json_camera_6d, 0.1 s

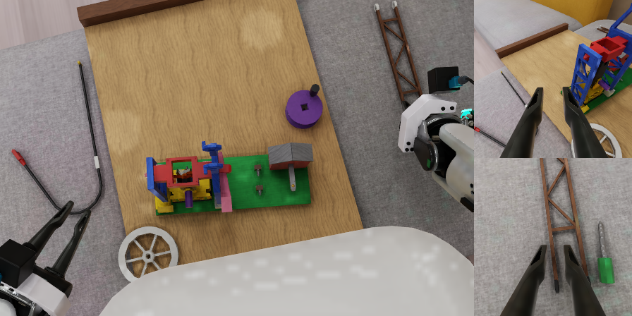R 271 -81 782, -5 -46 88, 100 -6 3, 15. L -193 68 605, 41 -77 50, 90 43 -8, 18. Camera 781, 0 -20 -98
{"right": {"position": [0.271, -0.081, 0.782], "rotation": [-0.035, -0.884, -0.467, 0.998, -0.056, 0.030], "gripper": 0.015}, "left": {"position": [-0.193, 0.068, 0.605], "rotation": [0.147, -0.483, -0.863, 0.901, 0.425, -0.085], "gripper": 0.018}}

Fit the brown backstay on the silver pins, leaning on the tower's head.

{"right": {"position": [0.271, -0.080, 0.783], "rotation": [-0.036, -0.884, -0.466, 0.998, -0.055, 0.028], "gripper": 0.016}, "left": {"position": [-0.193, 0.068, 0.605], "rotation": [0.147, -0.483, -0.863, 0.900, 0.427, -0.086], "gripper": 0.018}}
